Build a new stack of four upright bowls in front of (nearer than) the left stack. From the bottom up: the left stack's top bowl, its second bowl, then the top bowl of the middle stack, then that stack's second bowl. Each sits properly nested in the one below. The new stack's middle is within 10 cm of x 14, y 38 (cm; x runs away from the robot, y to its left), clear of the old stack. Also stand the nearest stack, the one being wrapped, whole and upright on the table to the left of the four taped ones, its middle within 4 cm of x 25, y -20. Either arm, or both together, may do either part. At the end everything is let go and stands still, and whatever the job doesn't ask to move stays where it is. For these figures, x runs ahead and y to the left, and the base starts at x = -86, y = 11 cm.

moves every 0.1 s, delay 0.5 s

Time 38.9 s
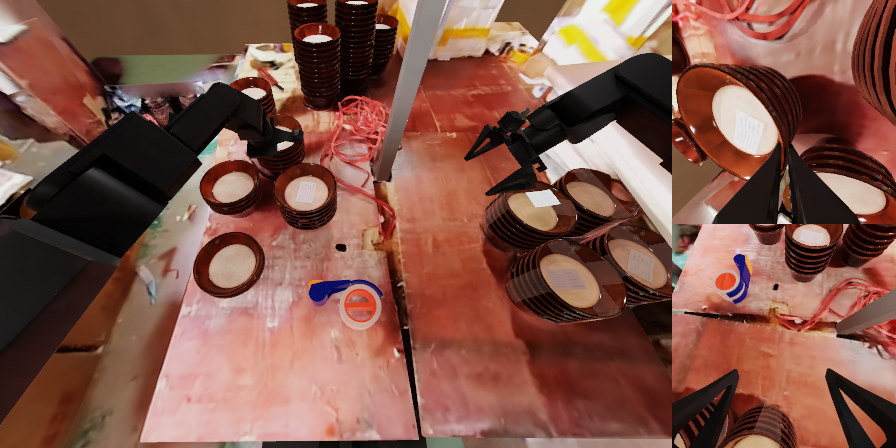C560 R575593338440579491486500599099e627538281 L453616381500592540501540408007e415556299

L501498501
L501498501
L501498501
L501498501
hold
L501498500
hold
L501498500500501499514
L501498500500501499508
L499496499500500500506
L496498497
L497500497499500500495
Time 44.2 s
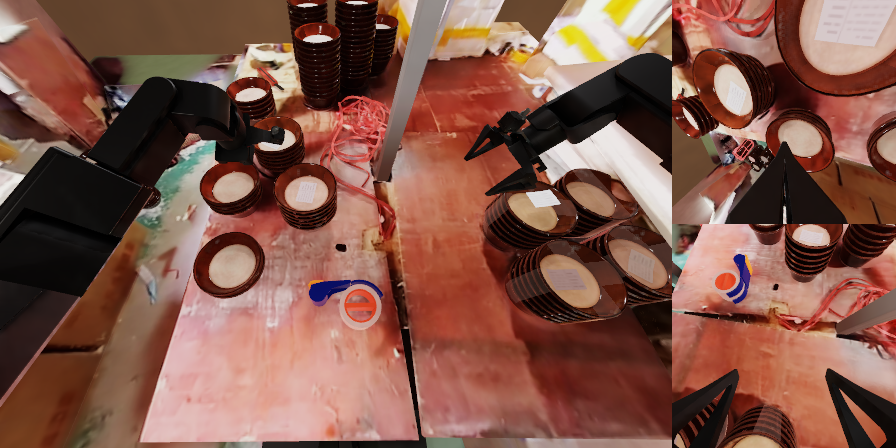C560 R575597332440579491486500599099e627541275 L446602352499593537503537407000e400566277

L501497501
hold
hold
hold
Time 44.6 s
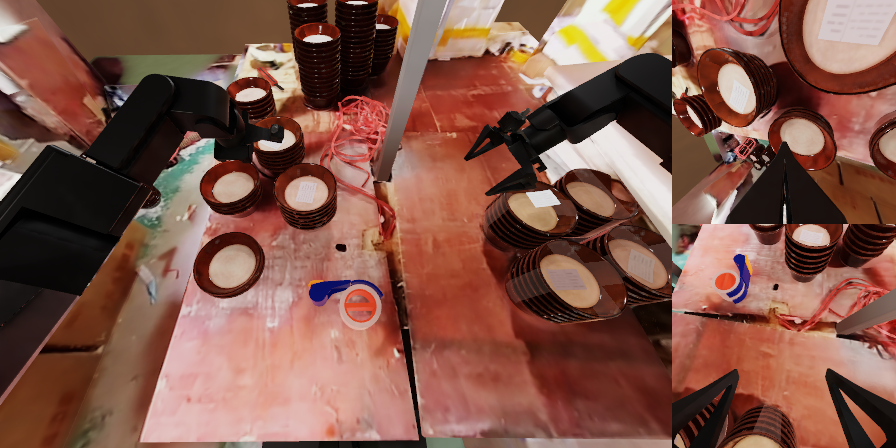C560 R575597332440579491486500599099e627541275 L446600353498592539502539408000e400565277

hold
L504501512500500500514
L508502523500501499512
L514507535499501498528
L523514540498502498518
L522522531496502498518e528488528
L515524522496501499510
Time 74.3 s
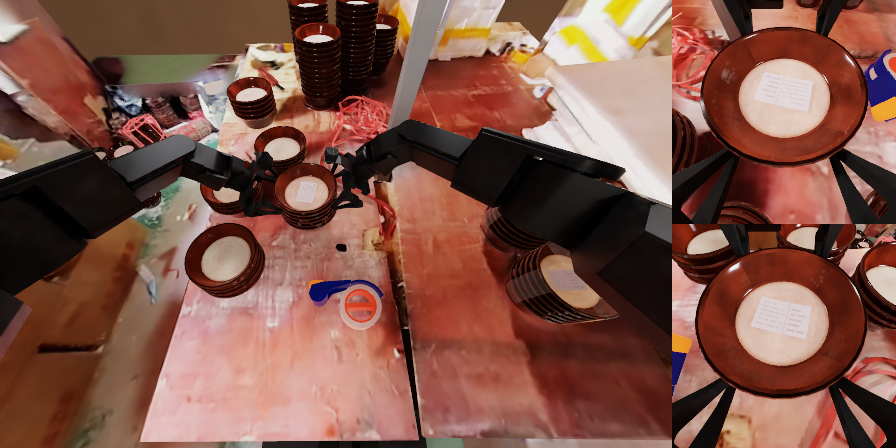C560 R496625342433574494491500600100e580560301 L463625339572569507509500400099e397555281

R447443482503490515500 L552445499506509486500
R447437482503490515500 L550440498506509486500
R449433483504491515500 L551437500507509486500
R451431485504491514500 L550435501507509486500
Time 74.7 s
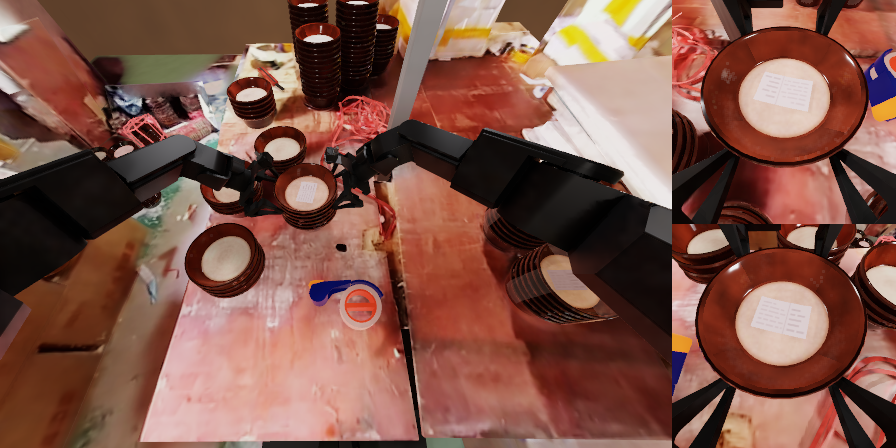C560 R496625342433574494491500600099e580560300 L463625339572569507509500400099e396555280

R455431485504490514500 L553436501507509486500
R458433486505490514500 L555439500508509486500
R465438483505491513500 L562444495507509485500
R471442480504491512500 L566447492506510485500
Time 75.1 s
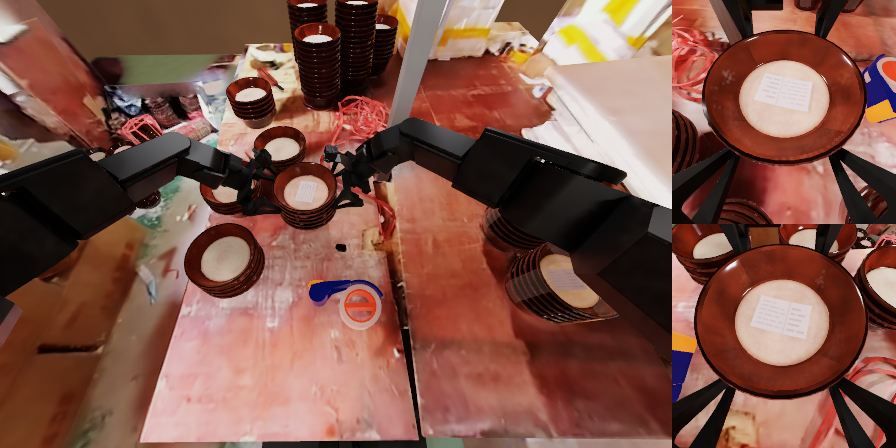C560 R495622341433574493491501600099e581560300 L463621338572569506509499400099e395553280

R478447479504490512500 L573451489506510485500
R483451478504490511500 L577456486506510486500
R494455477504491509500 L587459481505510484500
R499457474504491509500e522496490 L591462477504510484500
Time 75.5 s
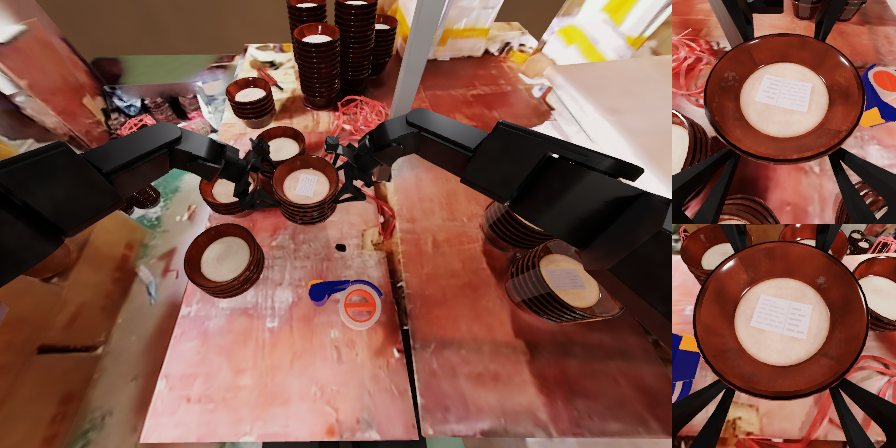C560 R498616341434575494491500600099e585558299 L466615338573568506509499400098e393551279

R503460472504491509500e525496487 L594462473504510484500
R504463472503491509500 L594461471504511484500
R508464472503490508500 L597461468503511483500
R510465472503491508500 L598459467503511483500
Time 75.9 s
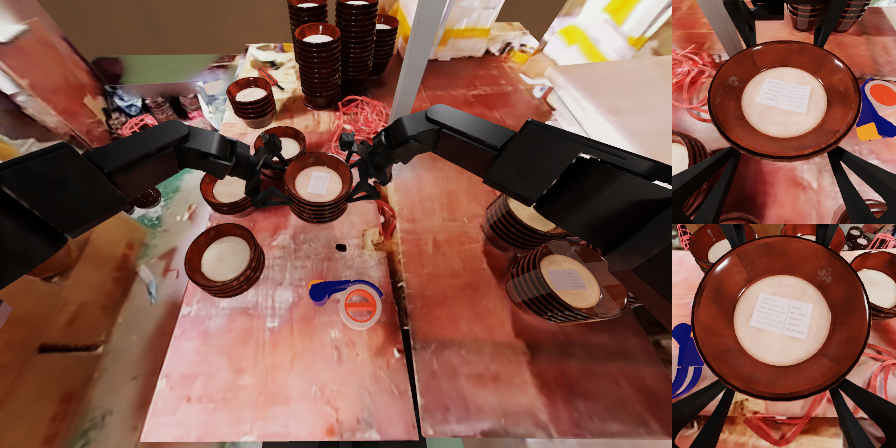C560 R511613339437577495492499600099e596556295 L478611336575565508510501401098e396554280

R512467472503491507500 L599458464503510483507
R512470472503491507500 L598457463503510483500
R512472475504491507500 L597455463503510483500
R512473477504492506500 L596453464503510483500
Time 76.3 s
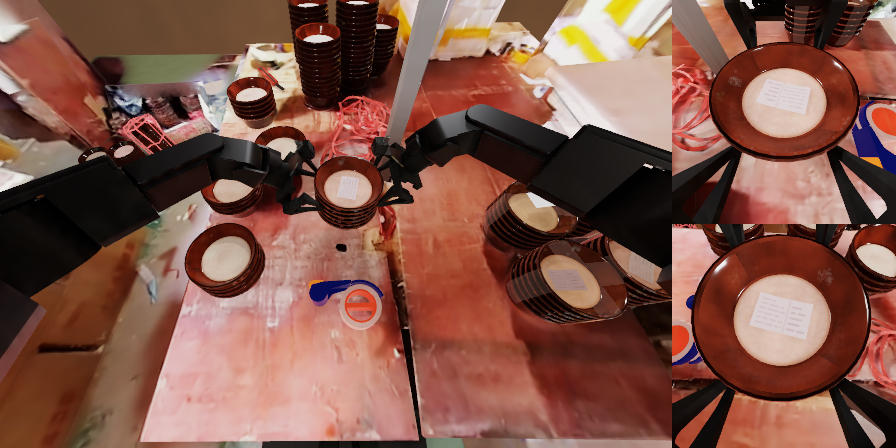C560 R531612334441581496492499600099e610553287 L498612332578561509509502400097e403561283

R510475479503492506500 L593454464504510483500
R507477481503492507500e514497482 L590455464504510483500
R503482483503492507500e511501484 L585457465503509483500
R500486486503493508500 L582460466502509483500
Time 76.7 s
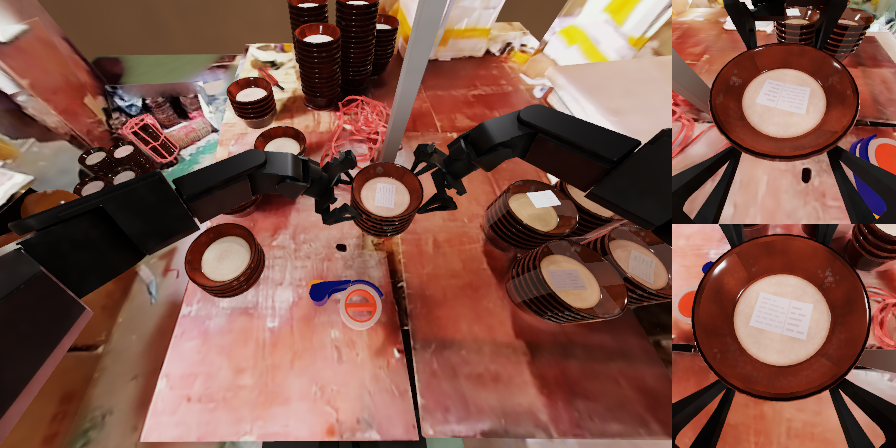C560 R550612329445584497492499600099e621548279 L517612327581558508509501400097e413568286

R494489488503493508500 L577462467501509484500
R490489491503493508500 L573462469502508485500
R482488494503493509500 L566462471502508485500
R478488496503493510500e500497502 L562463472501508485500
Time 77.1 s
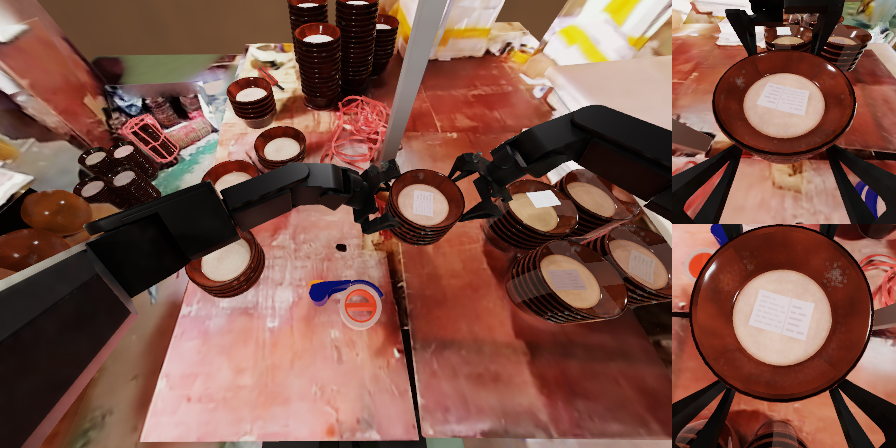C560 R573613323452587498492498600098e631545268 L540613321585552508508502400097e428575288

R471489498503493511500e498496506 L555463475502507486500
R467488500503492510500 L549463476501506487500
R461483505504492511500 L541462480501506488500
R458482507504493511500 L537462483502506488500
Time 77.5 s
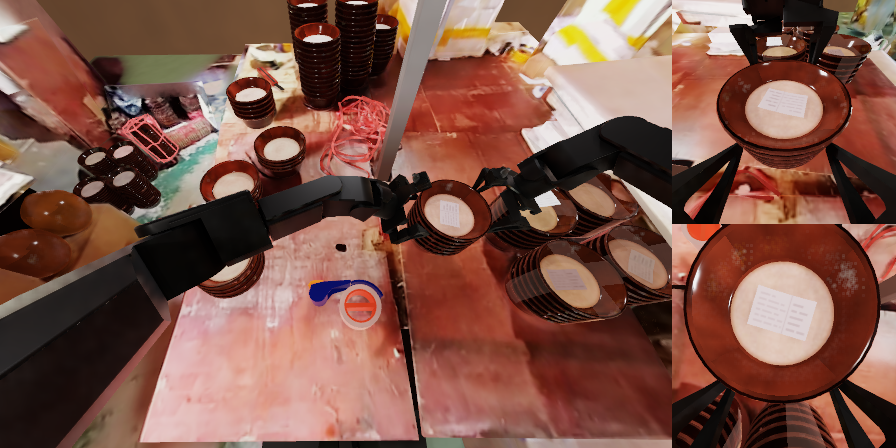C560 R585617319456590498493499600098e634545262 L552616317587549507506502400096e438579289

R459485507504493510500 L534466485502505489500
R460487506503493510500 L531470485501505491500
R464491503502494509500e494498512 L526478486500504493500
R468494501501495508500e495497511 L522485489500503495500
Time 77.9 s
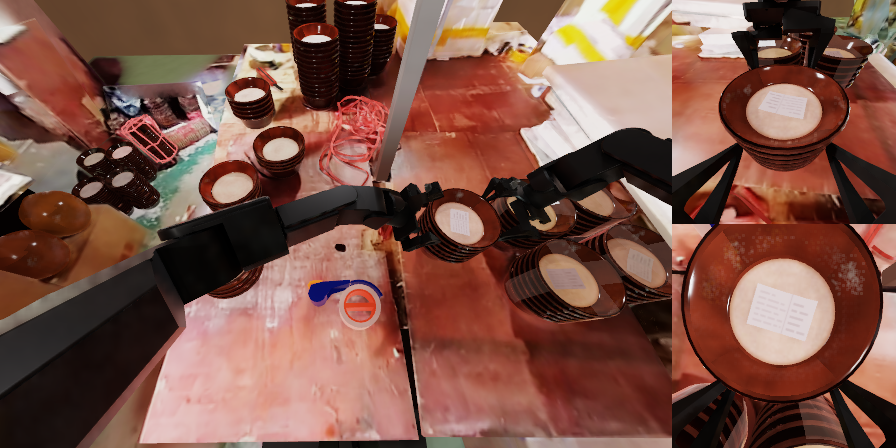C560 R589621318456590497493500600098e635544261 L557619316588547506506501400096e443581288

R500500500500500500500 L500500500500500500500
R500500500500500500507 L500500500500500500507
R498497501 L501498500
R497495501 L502498500
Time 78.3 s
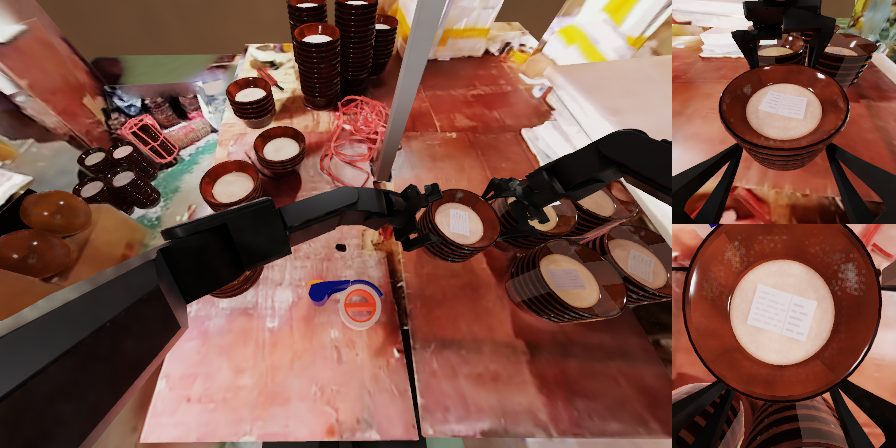C560 R590623318456590497493500600098e635544262 L557621316587548506506502400096e443581288

R498495501 L502497499
R498496501e500504497 L502497499
R504492502501500501514 L495494499500500499514
R510490502501500501506e503488500 L489490499500500499506
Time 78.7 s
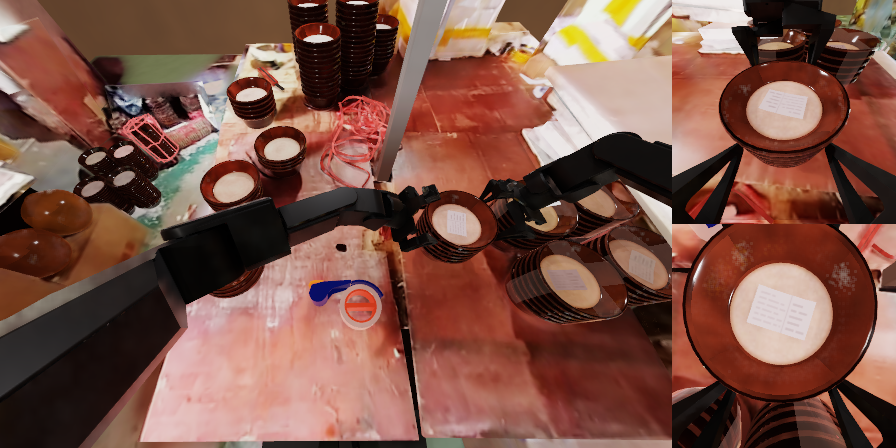C560 R589623318455589498493499600095e635543263 L556622316587548506506502400095e443581288

R518478502e507478498 L481477499
R524465502 L476465500
R524456506 L475458504
R518455505 L477456506
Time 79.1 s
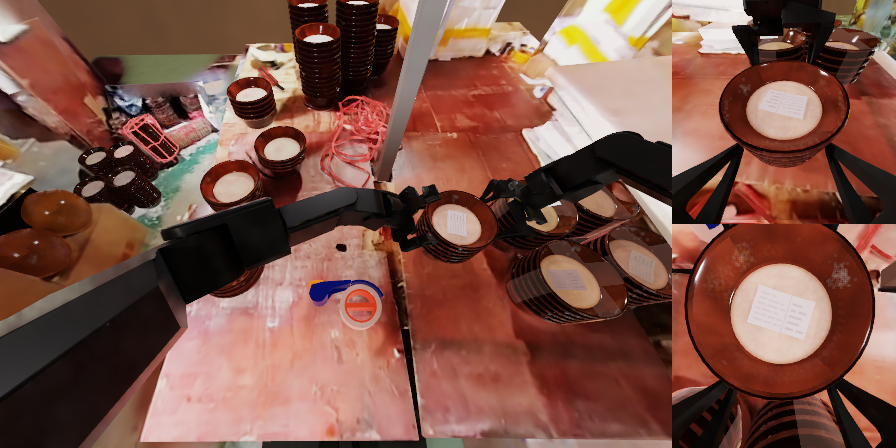C560 R589622318454589498493499600096e635542262 L556622316587548506506502400096e442580288

R512464506 L483464505
R509473505 L487474504
R504485502e502485500 L490487505
R502489502e501487500 L491493506
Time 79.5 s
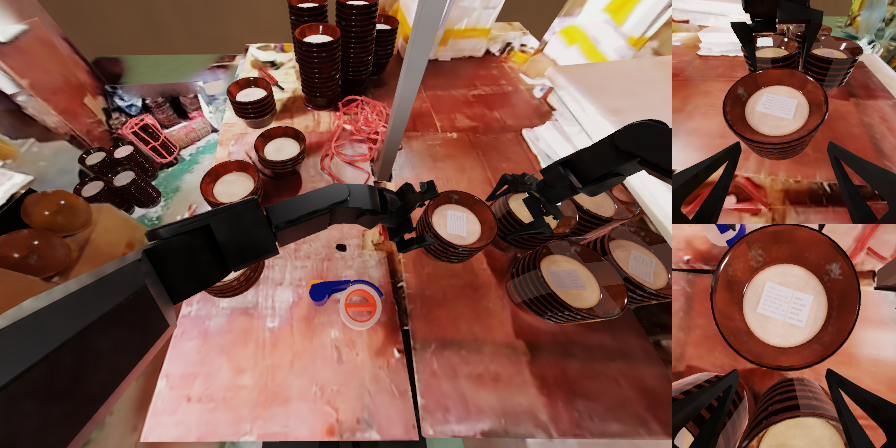C560 R596612318455589496493501600099e637537261 L550611314587549504505500400100e436579288

R503492500 L491496507
R501494500 L491496507
R501493501 L492496507
R501493501 L494497505
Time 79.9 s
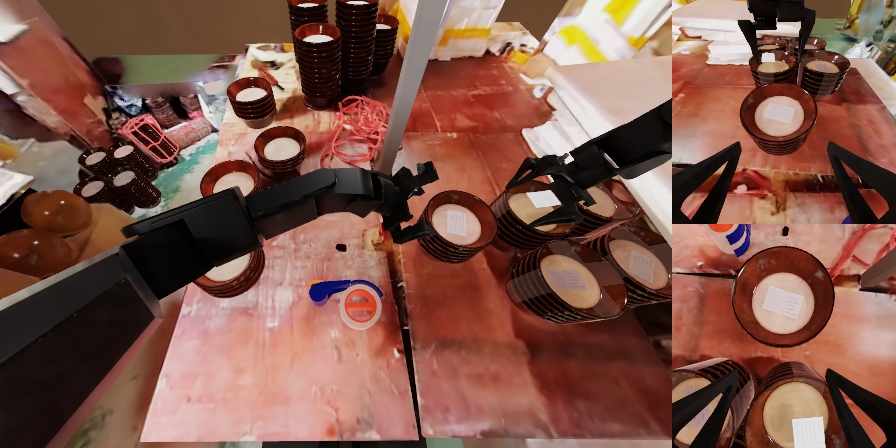C560 R599606319454589498493499600099e638532259 L548604313588548504504501400100e432577288

R501494501 L498497502
R501496500 L499498500
R501498500
hold
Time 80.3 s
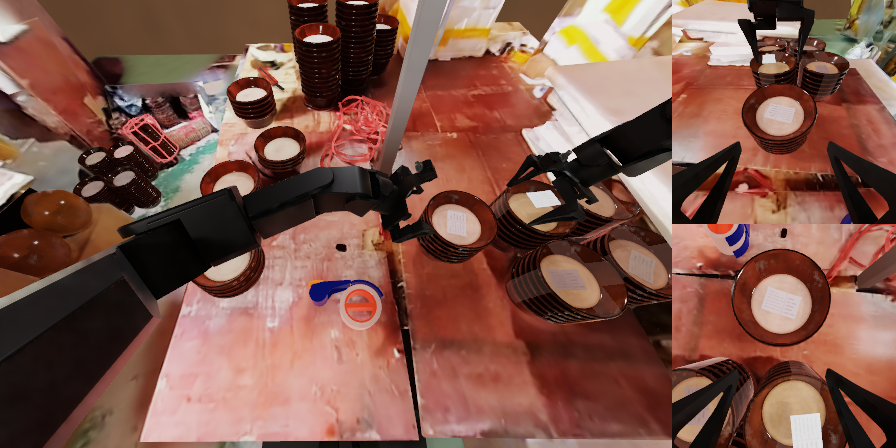C560 R599605319454589498493499600099e639531260 L547603314588548505505501400100e431577288

hold
hold
hold
hold
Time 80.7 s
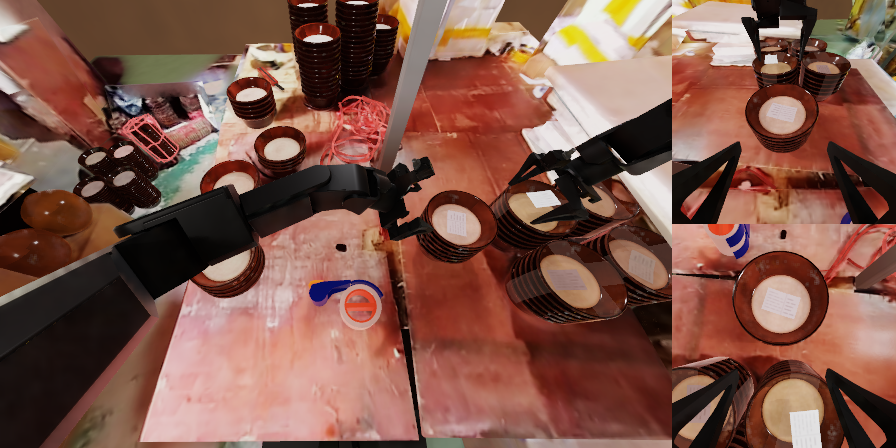C560 R599604319454589498493498600099e639530259 L546603315588547505505502400100e430576288

hold
hold
hold
hold
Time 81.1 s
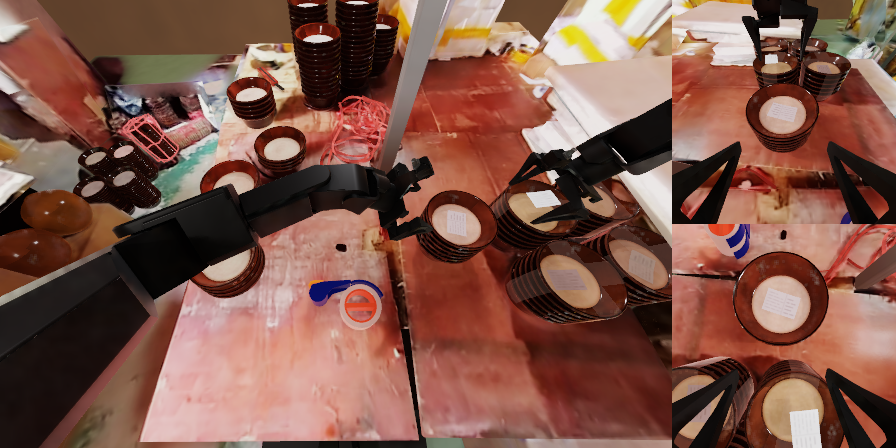C560 R599604319454589498493498600099e639530259 L546603315588547506505502400100e430576288

hold
hold
hold
hold
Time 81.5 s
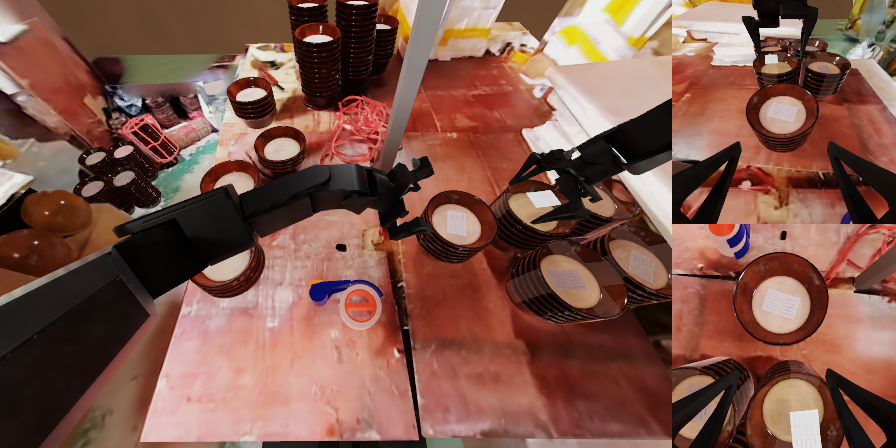C560 R599604319454589498493498600099e639530259 L546603315588547506505502400100e430576288

hold
hold
hold
hold
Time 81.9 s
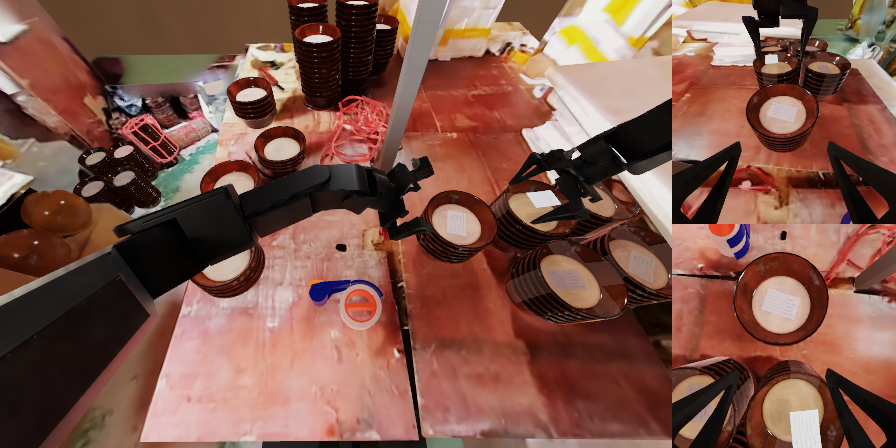C560 R599604319454589498493498600099e639530259 L546603315588547506505502400100e430576288

done
